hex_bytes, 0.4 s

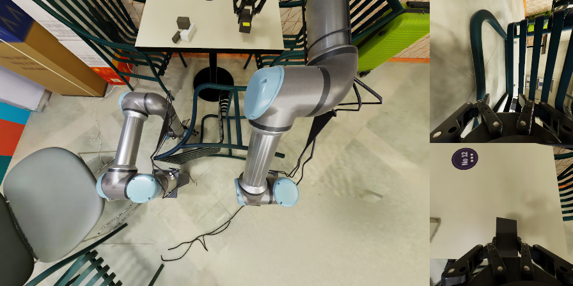R 142 428 713, 0 99 17, 100 0 -2, 52. L -179 1128 356, 88 42 -22, 42 -91 -3, 75. Camera 1250, -1 97 23, 100 1 0

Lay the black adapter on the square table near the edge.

7F27F68038077F8808E0080080080080080080025B
